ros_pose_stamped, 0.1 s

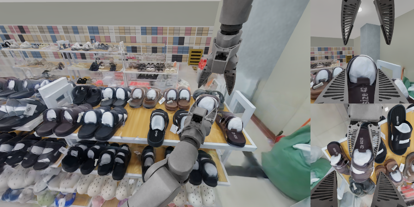R 406 -238 265, 27 -15 -95, 50 87 0, 118. L 392 -212 176, 87 -50 2, -50 -87 0, 82. Base. Camera -100 26 515, 84 0 -55, 0 -100 0
right_pose: {position: {x: 0.4062, y: -0.2376, z: 0.2647}, orientation: {x: 0.255, y: 0.954, z: -0.040, w: 0.152}}
right_gripper: {position: 0.1178}
left_pose: {position: {x: 0.3916, y: -0.2117, z: 0.1755}, orientation: {x: 0.675, y: -0.181, z: 0.692, w: 0.184}}
left_gripper: {position: 0.0822}
base: {forward: 0.0000, left: 0.0000, turn_left: 0.000}

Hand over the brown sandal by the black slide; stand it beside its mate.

right_pose: {position: {x: 0.4063, y: -0.2377, z: 0.2648}, orientation: {x: 0.255, y: 0.954, z: -0.040, w: 0.153}}
right_gripper: {position: 0.1200}
left_pose: {position: {x: 0.3911, y: -0.2173, z: 0.1759}, orientation: {x: 0.674, y: -0.184, z: 0.691, w: 0.186}}
left_gripper: {position: 0.0417}
base: {forward: 0.0000, left: -0.0002, turn_left: 0.000}
